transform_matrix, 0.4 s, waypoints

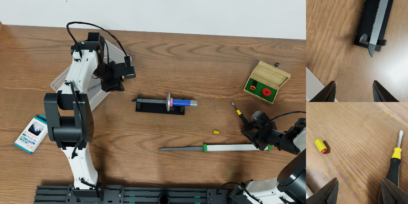R 262 -315 69, 51 55 -66, 74 -67 2, 45. L 398 184 133, 4 -43 -90, -97 -22 6, 39. Camera -23 57 933, 41 0 -91, 4 -100 2
right matrix: 0.433 0.744 0.508 0.262 0.504 -0.667 0.548 -0.315 0.747 0.019 -0.664 0.069; gripper: 0.045
left matrix: 0.229 -0.973 0.040 0.398 -0.874 -0.223 -0.432 0.184 0.429 0.064 -0.901 0.133; gripper: 0.039

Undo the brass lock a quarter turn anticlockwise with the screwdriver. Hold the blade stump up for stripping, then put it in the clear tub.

right matrix: 0.488 0.545 0.682 0.266 0.316 -0.838 0.444 -0.347 0.814 -0.001 -0.582 0.072; gripper: 0.046
left matrix: 0.001 -1.000 -0.001 0.375 -0.833 -0.001 -0.553 0.098 0.553 0.002 -0.833 0.134; gripper: 0.041
